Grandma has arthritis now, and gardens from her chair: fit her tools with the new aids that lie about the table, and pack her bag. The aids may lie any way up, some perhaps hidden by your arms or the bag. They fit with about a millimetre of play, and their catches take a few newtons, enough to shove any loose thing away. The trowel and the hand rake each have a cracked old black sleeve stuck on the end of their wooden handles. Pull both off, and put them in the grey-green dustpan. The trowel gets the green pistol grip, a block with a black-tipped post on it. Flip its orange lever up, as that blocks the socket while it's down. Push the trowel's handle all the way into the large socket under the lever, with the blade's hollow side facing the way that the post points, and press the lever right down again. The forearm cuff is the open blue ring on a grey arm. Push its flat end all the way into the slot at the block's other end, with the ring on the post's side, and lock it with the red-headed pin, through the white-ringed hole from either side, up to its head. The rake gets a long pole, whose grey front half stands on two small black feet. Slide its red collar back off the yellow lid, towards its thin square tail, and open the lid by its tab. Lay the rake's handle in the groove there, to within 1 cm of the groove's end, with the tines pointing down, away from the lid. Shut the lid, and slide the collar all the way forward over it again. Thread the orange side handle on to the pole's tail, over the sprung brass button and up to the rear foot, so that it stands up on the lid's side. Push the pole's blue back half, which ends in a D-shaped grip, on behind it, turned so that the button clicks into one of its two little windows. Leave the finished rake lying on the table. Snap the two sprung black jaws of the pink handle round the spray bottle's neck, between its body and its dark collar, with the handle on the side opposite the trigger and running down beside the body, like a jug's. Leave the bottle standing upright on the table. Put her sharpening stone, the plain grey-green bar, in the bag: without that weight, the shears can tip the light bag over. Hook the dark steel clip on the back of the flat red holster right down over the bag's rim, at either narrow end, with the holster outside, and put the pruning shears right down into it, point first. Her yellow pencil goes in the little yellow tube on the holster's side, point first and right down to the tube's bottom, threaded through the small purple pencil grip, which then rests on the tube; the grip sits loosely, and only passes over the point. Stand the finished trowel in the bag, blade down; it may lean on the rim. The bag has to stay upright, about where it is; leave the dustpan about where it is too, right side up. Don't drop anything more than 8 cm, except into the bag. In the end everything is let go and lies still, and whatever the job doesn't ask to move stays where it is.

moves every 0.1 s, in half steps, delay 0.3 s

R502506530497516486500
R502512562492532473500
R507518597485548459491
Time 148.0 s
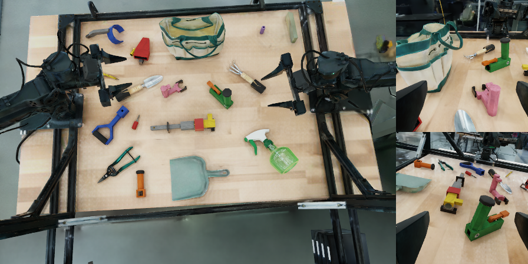C578 R546712324406526479475488596080 L441712340596516523523501403080

R514526617482560451491
R523524628478564448489
R529526628474566450494
R537522631469568454491
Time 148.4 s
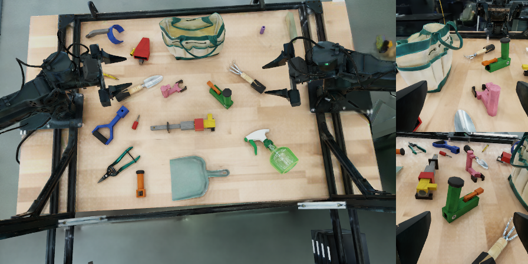C578 R546715338411545499498498600075 L441712340596516523523501403080

R541524625469566456494
R549522624467566460491
R553520620465566461494
R562520619462566465491
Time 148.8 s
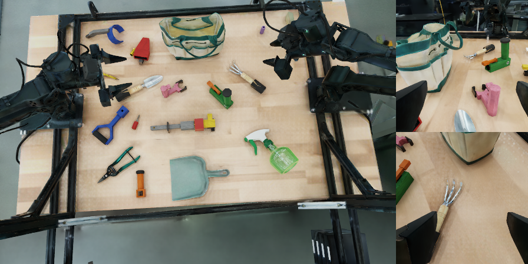C578 R551720365437574523544509589064 L441712340596516523523501403080

R566520613462566467494
R574518608460564469492
R577518604458564471494
R570514585464554477493
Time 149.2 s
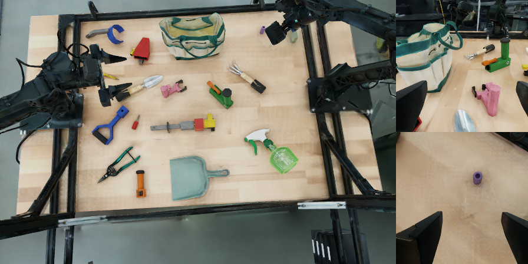C578 R563726394475595522585510553052 L441712340596516523523501403080

R559512566469544482500
R532508534485524491500
R511504511494508496500
hold
